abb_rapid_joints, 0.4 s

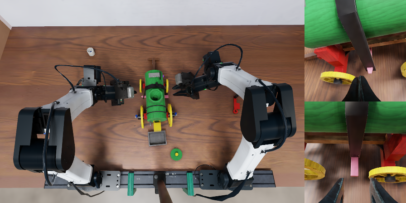R joints 7 118 73 -41 -55 -83, 354 -72 86, -5 82 -57, 100 5 -1, 24. L joints 0 104 50 -12 55 81, 344 109 97, 23 -82 -53, -95 -7 -30, 0. Camera 56 27 794, 34 0 -94, 0 -100 0
T_ROB_R: MoveAbsJ [7.5,117.7,73.0,-40.7,-55.0,-83.5], vmax, fine, tool0;
T_ROB_R: g_MoveTo 23.6;
T_ROB_L: MoveAbsJ [0.3,103.6,50.1,-12.2,55.3,80.9], vmax, fine, tool0;
T_ROB_L: g_MoveTo 0.0;

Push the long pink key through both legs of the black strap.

T_ROB_R: g_MoveTo 23.8;
T_ROB_L: MoveAbsJ [1.1,107.0,48.2,-9.5,57.9,82.5], vmax, fine, tool0;
